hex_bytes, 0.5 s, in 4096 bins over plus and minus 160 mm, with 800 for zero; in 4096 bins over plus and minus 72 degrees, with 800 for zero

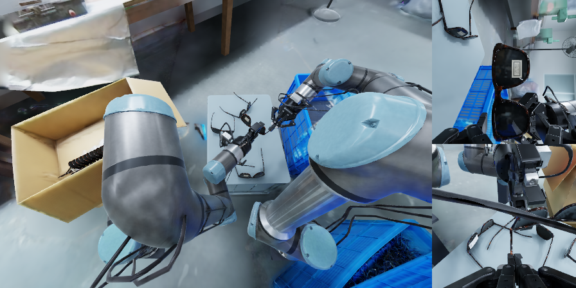R 259 586 375, -57 69 -45, -62 1 79, 3. L 190 562 356, 67 21 72, 14 -98 15, 68. Camera 1129, 0 89 45, 100 0 0

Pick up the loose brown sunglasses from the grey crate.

8037FE802800800800F9A8018008007FD8017FBB01
